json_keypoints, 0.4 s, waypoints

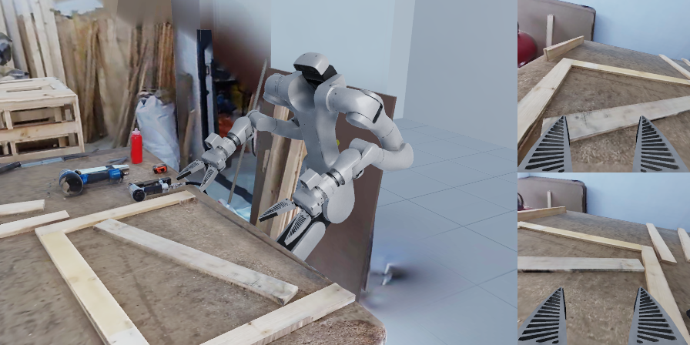R 243 -246 147, 86 13 -49, 21 -97 11, 119. L 231 258 152, 87 -10 -49, -1 -98 18, 119. Base. Camera 1047 1274 813, -56 -75 -34, -80 60 0
{"right": {"points": [139.3, -262.6, 205.8, 228.1, -178.9, 139.8, 257.7, -314.0, 154.9]}, "left": {"points": [126.9, 269.6, 210.7, 230.6, 190.0, 164.8, 231.5, 326.3, 139.7]}, "base": [0.0, 0.0, 0.000]}

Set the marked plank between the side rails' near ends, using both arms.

{"right": {"points": [210.2, -262.1, 211.2, 257.9, -171.8, 117.5, 332.8, -283.9, 150.4]}, "left": {"points": [164.8, 258.7, 214.4, 236.9, 163.8, 143.7, 270.3, 297.9, 133.5]}}
